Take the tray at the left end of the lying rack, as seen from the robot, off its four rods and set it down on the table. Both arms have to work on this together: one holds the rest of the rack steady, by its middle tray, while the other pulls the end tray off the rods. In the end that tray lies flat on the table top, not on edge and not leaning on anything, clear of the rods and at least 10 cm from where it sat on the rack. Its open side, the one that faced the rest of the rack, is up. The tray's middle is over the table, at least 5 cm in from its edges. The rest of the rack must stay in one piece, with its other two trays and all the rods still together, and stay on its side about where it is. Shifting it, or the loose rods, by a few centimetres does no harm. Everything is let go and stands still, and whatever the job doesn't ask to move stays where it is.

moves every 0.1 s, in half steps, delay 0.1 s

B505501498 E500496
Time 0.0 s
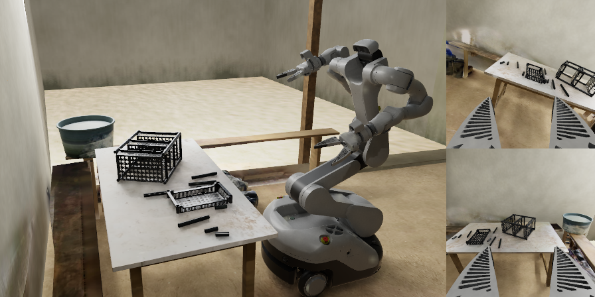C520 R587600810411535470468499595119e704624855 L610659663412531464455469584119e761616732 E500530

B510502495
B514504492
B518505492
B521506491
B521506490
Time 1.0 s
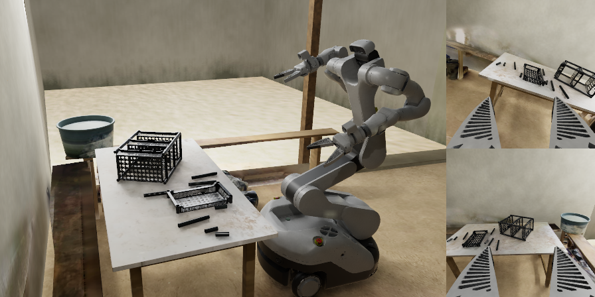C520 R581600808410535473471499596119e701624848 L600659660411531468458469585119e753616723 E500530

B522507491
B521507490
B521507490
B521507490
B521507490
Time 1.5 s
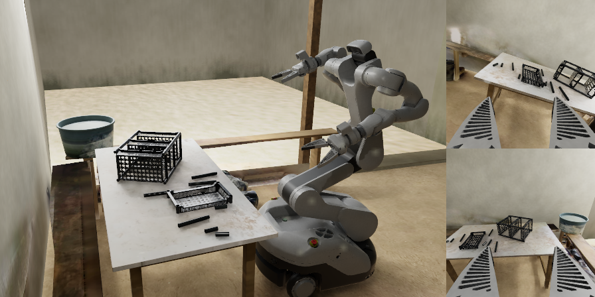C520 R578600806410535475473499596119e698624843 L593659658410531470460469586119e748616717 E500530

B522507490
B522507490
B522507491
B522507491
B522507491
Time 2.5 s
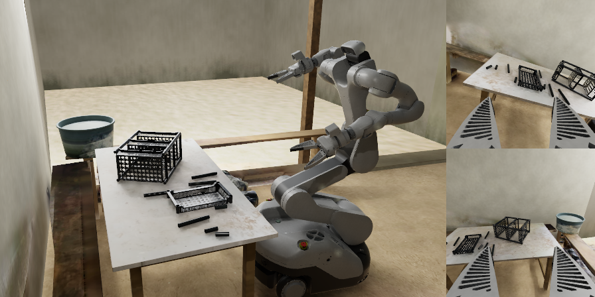C520 R571600802409535480478499598119e692624834 L578659653409531474464469588119e736616705 E500530

B522507490
B522507490
B522507491
B521507491
B521507490
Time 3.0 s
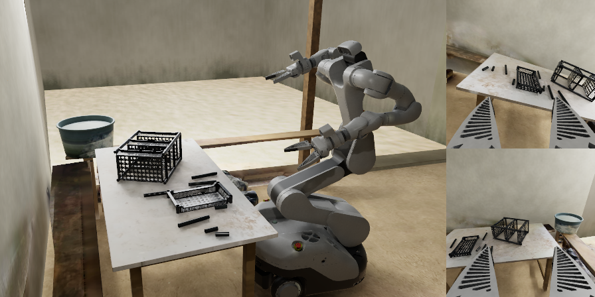C520 R567600801408535482480499598119e689624829 L571659652408531476467469589119e730616700 E500530

B521507490
B521507490
B521507490
B521507491
B521507491
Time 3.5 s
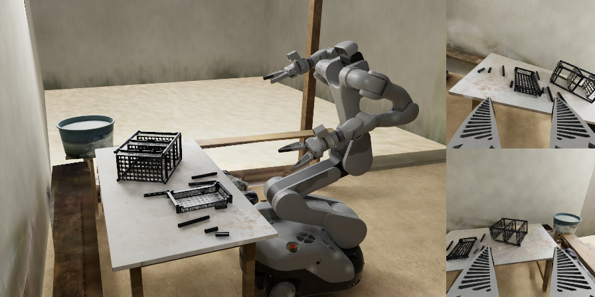C520 R563600799408535484483499598119e686624825 L564659650407531479469469590119e724616695 E500530

B522507490
B522507490
B522507490
B522507490
B521507490
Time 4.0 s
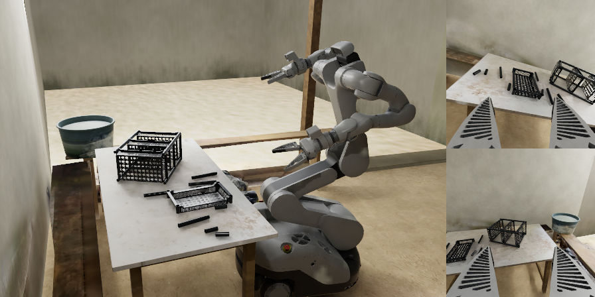C520 R559600798407535486485499599119e683624821 L557659649407531481471469591119e718616689 E500530

B521507490
B521507491
B521507491
B521507491
B521507490
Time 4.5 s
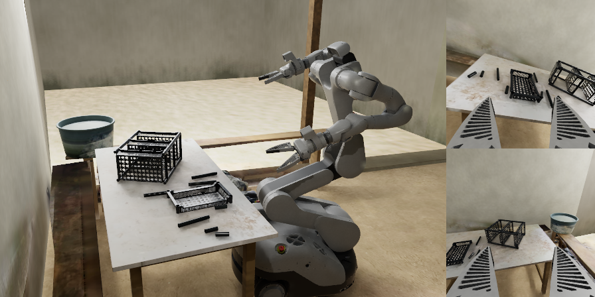C520 R556600797407535488487499599119e680624817 L549659648407531483473469591119e711616684 E500530

B521507490
B521507490
B521507490
B521507490
B521508490
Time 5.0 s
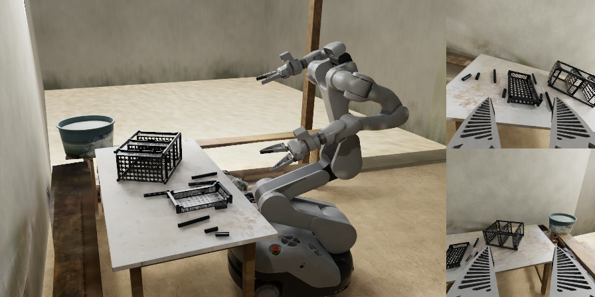C520 R552600796407535491490499599119e677624812 L542659647406531485475469592119e705616679 E500530

B521508490
B521508491
B521507491
B522507490
B522507490
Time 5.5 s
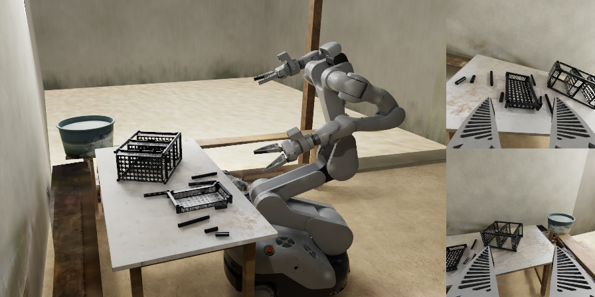C520 R548600794407535493492499600119e673624808 L535659646406531487477469592119e698616675 E500530

B522507490
B517506493
B512504496
B507503498
hold
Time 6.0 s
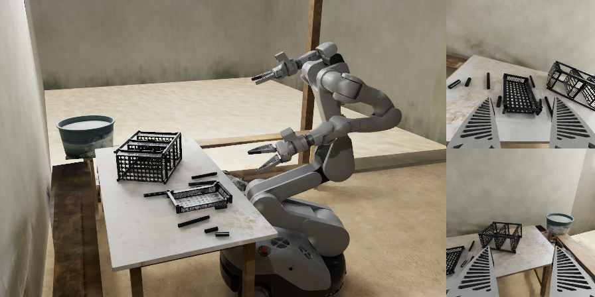C520 R545600793406535494494499600119e670624806 L529659645406531489479469593119e693616671 E500530

hold
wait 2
R488504497500496500500 L488496499498502502500
R476506496498492500500 L476492500
R460510493498488502500 L458488505496506504500e476550442
R448514492498486502500e468508532 L443486508492508505500e468562423
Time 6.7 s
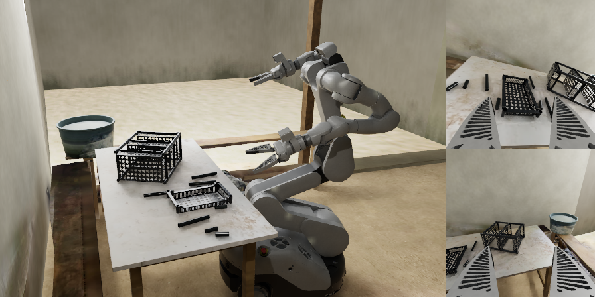C520 R540602792407535489489501599119e665626809 L525658644405530490480470593119e689622668 E500530

R433516485496482504500e455512537 L428490521489510507500
R425522478496478502500 L422494526491508507500
R418526474496478502500 L422498528493508508500
R412524471496478504500 L424500530493508508500e429562451
R410526467496480506491e442516520 L425506533492508505492e429556453
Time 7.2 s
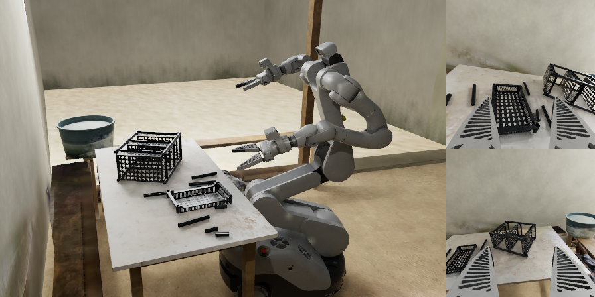C520 R521610787410534471472506596119e651630817 L507658650403525494488476596119e676638656 E500530

R410528467496482506491e459508517 L425508537492508505492
R411542459496484504492 L425510537494508506492
R407548457498486504500 L427512537494506506500
R404548449497490508494 L429512535491506507493
R402552445497494508500 L429510535493506508495
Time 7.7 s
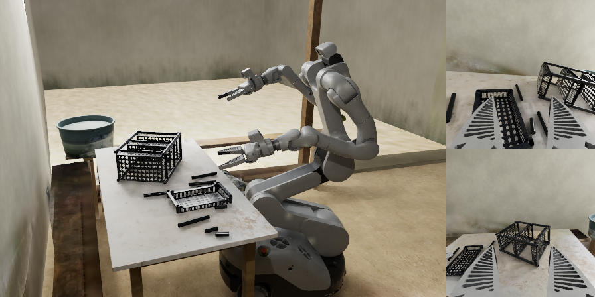C520 R497624776414531459459508591104e637636819 L490663660402522499495481598104e659648649 E500530

R406556439498500506494 L431512535494506506493
R406558441499506508500 L431512537493506508500
R412560437501512508494 L431512537493506508494
R419560436501516508500 L431514539493506508500
R425558434501520510494 L431514539493506508494
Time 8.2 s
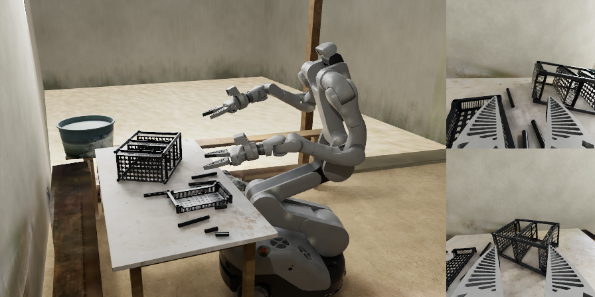C520 R477645758411529463464508593093e627644811 L474668670402518503501487599093e643654647 E500530

R429558435501522510500 L431514537494506506500
R433558433501528510493 L431516537494506506493
R433560433503532510500 L431514539491506507500
R435560427503536510494 L431516539491506507494
R437562429503540510500 L431514537493506508500
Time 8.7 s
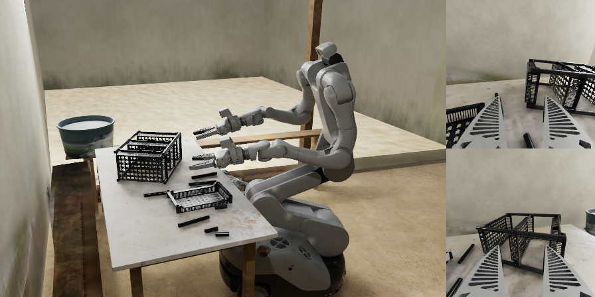C520 R463667740404524488488501599082e618654790 L459675680401515508507493600083e627656647 E500530

R443554434503538510500 L431514535493508508500
R448546442503534510500 L431512537491508509500
R453532456501528510500 L437510531491508507500
R458522467499522508500 L444506526493506508500
R459510481500514504500 L455500517498504506500
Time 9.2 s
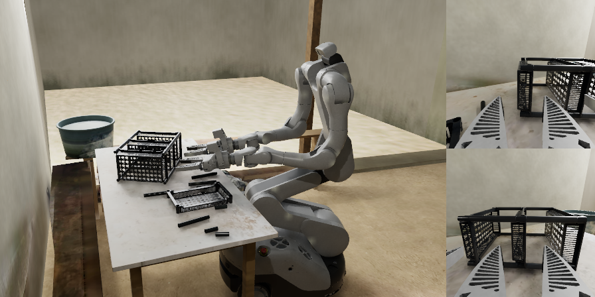C520 R453681727403518515515498599080e609657763 L444680687401511512512500599081e613656647 E500530

R461504485500508502500e472486440 L465498513
R474496494e487490461 L481494509
R490496493 L493494508
R494492498 L500494506
R494492500 L500494506
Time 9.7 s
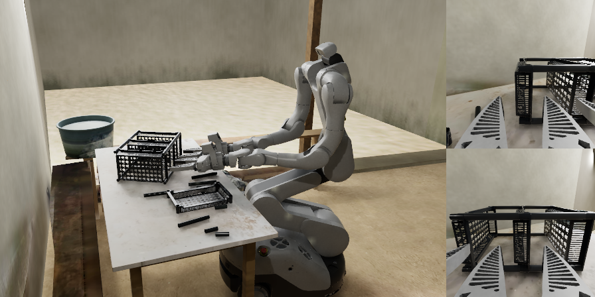C520 R449683726403518519519498598080e605655754 L439680688401510513513500599081e607655647 E500530

R494490500 L500494506
R494490500 L500496506
R496494502 L500496504
R498496502
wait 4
R486504501 L486504501
R472508504 L474508504
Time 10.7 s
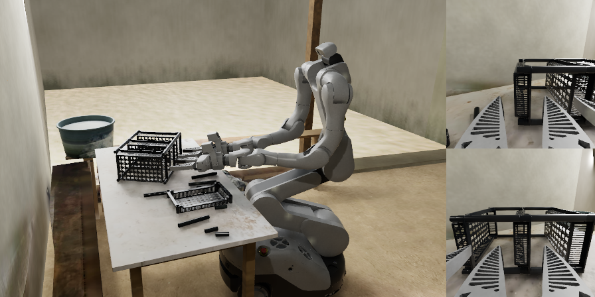C520 R448682726403517519519498598080e603654753 L439680689401509513513500599081e605655648 E500530

R455512507500498500500 L455510507
R445514506 L445510508
R441514508e454484476 L439508508
R441510508e450480474 L439506508
R450506502 L445502508
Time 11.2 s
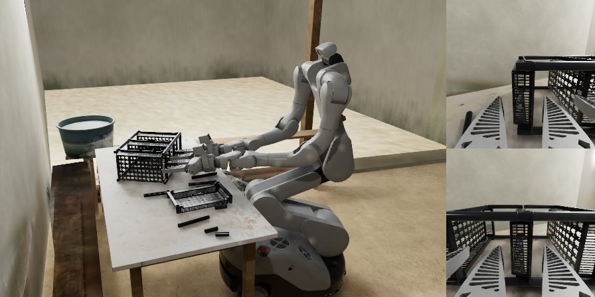C520 R435685728403517518518497598080e594652751 L426684691401509513513500599081e593652650 E500530

R454504503 L451500508
R468504504498500502492 L466500505500498500492
R478502502498500500492 L478498502500498500492
R490502501500500500484 L490498499500498500484
R496502500500500500484 L496498498500500500484
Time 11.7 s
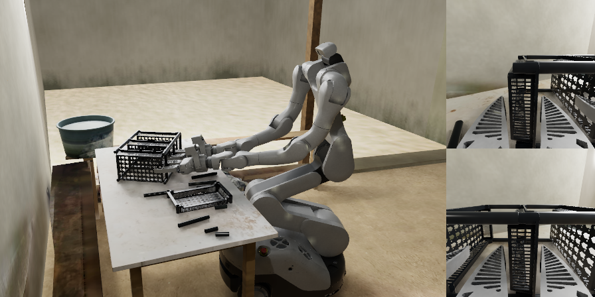C520 R428686729403516518518497598065e587649748 L419684692401509513513500599067e584648651 E500530

R500504498498500500484 L498500498500500500484
R502502498498500500484 L498500498500500500484
R502502498498500500484 L500500498500500500492
R502502498500500500492 L500500498500500500492
R502502498500500500492 L500500498500500500492
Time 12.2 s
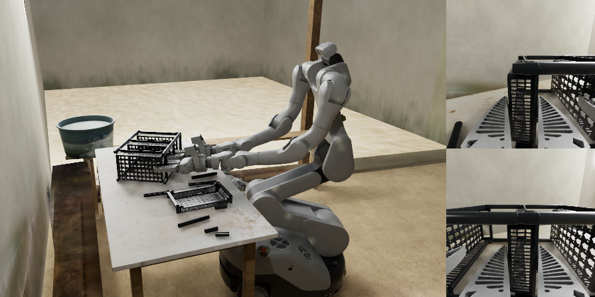C520 R427686729403516518518497598058e586649748 L419684692401509513513500599058e584647651 E500530

R502502498500500500492
hold
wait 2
L498500494500498500490
L499500490500496500490
L497500482500494500490
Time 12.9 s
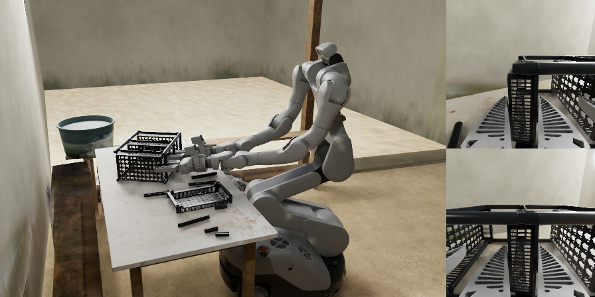C520 R428686728403516518517498598058e586649748 L419684692401509513513500599058e584647651 E500530

L498500476500492500490
L496500470500494500490
L496500476500496500490
L496500474
L496498474
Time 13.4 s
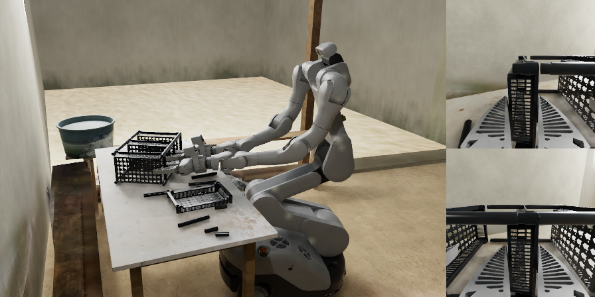C520 R428686728403516518517498598058e586648748 L418684686401509509509500600058e584647651 E500530

L496492472
L496488474
L498476476
L498468478
L499462480
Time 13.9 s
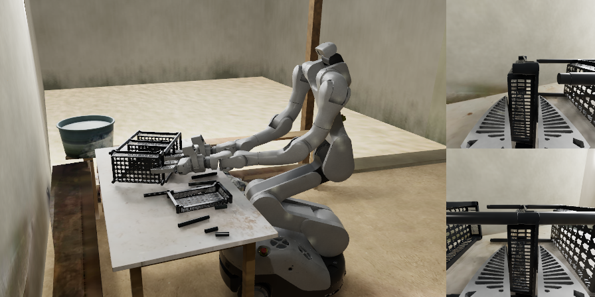C520 R428686728403516518517498598058e586648748 L417679680401509508508500600058e585648648 E500530

L501462484
L501472488
L501482490
L503494492
L502500496
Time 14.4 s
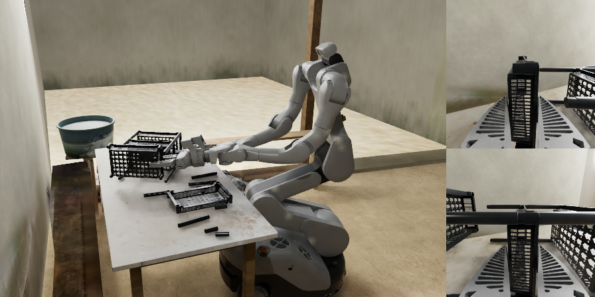C520 R428686728403516518517498598058e586648748 L416671677401508508508500600058e586648646 E500530

L502506498
L502506498
L502506498
L502506498
L502504500
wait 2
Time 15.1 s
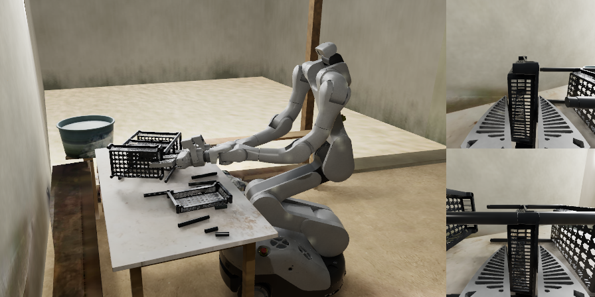C520 R428686728403516518517498598058e586648748 L417672677401509508508500600058e586648646 E500530

hold
hold
R500500500500500500518 L497494482508498499507
R500500500500500500518 L497490464516494499500
R502498500500500500513 L497482436528488498500
R502496498 L500480422538486497500
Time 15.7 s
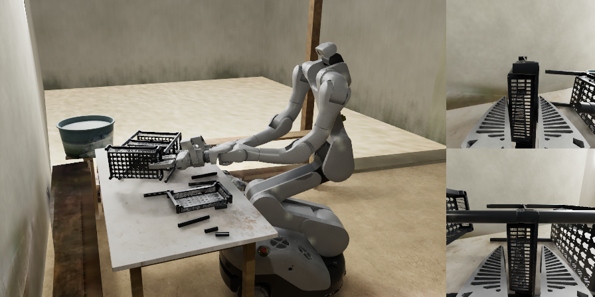C520 R428686728403516518518498598074e587649748 L416670669401510505503489599058e588649646 E500530

R516496497 L505478402546484497500
R528498496 L512480395548482496500
R547496491 L518482387548482496500
R559494490 L522484389548482496500
R571494489 L526490390548482496500
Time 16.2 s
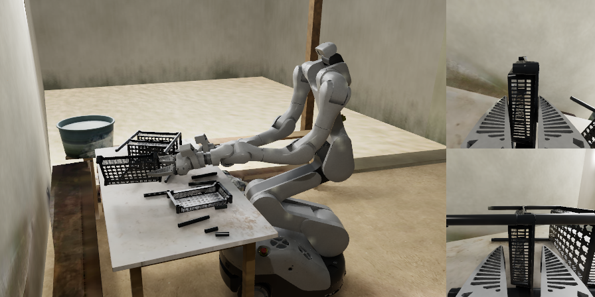C520 R435684727403516518518498598074e594651750 L419665639401514493487449585058e591650646 E500530

R575492490 L528490392548482496500
R571494489 L528490392548482498500
R563496491 L528490394548482498500
R544498495 L530496394550482498500
R530498496e535500491 L530496398550482498500e483490489
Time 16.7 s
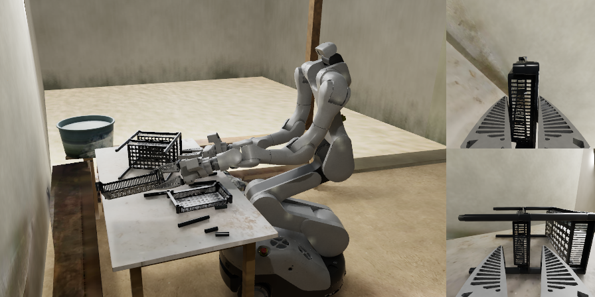C520 R450682725403516518518498598074e606655752 L428665608404523483472418551058e591651646 E500530

R516496497e523498486 L527504404550482498500e477488484
R508500497 L527512404550482496500
L525516412552482496500
L518514423550482498500
L511520437540486499500
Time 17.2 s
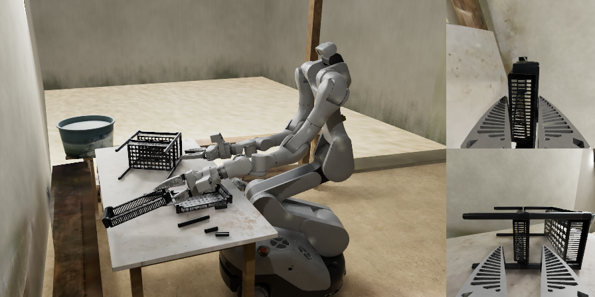C520 R452682725403516518518498598074e610655751 L437671582409536480463407503058e586648643 E500530

L506524444532490500500
L503526458516496499500
L500522468
Re505496490 L497528484
Re505496488 L498536494
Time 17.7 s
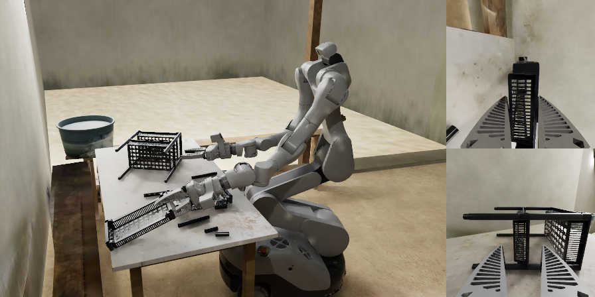C520 R452682725403516518518497598074e610655751 L438678572410538481463408489058e584645637 E500530

R502502496 L504544500
L512548501
L514550501
L512548501
L508540501
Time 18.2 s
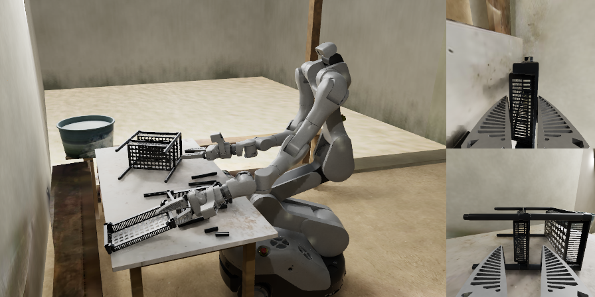C520 R452682725403516518518498598074e610654750 L440687573409538481464408489055e587645635 E500530

L506532498500498500507
L504522498
L502516498
L500508498
L500504498500500498507
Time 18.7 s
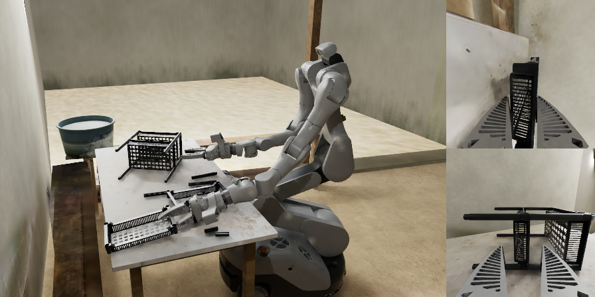C520 R452682725403516518518498598074e610654750 L440692573409538481464407488053e588646634 E500530

hold
hold
hold
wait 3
L502500500500500500514
L504500500500500500509
